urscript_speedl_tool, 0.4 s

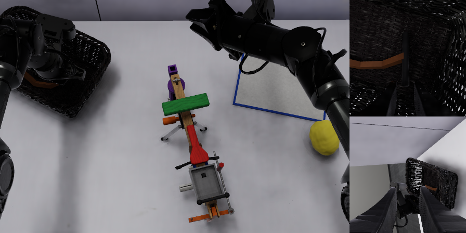R 40 650 481, -74 37 56, 34 93 -15, 22. L -260 834 465, -5 98 20, 97 9 -23, 17. Camera 931, 0 92 40, 100 0 0

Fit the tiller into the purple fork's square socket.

speedl(in_tool([0.000, 0.000, 0.000, 0.00, 0.00, 0.00]), a=5) # right
rq_move(203) # right
speedl(in_tool([0.000, 0.001, 0.000, 0.00, 0.00, 0.00]), a=5) # left
rq_move(213) # left
